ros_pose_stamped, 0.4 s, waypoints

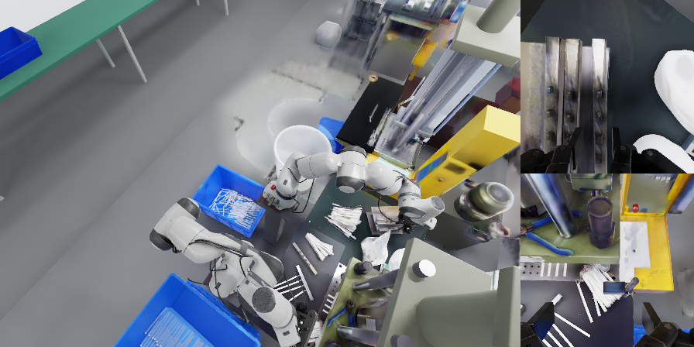R 348 -333 461, 48 0 -88, 2 -100 1, 88. L 666 432 163, -1 0 -100, 59 -81 -1, 33. Camera 191 -369 1555, -26 43 -87, 86 51 0
right_pose: {position: {x: 0.3480, y: -0.3327, z: 0.4607}, orientation: {x: 0.969, y: 0.010, z: 0.249, w: 0.002}}
right_gripper: {position: 0.0883}
left_pose: {position: {x: 0.6662, y: 0.4325, z: 0.1634}, orientation: {x: -0.950, y: -0.312, z: 0.004, w: 0.002}}
left_gripper: {position: 0.0333}

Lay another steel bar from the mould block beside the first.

left_pose: {position: {x: 0.6691, y: 0.4306, z: 0.1524}, orientation: {x: -0.949, y: -0.316, z: 0.001, w: 0.000}}
left_gripper: {position: 0.0330}
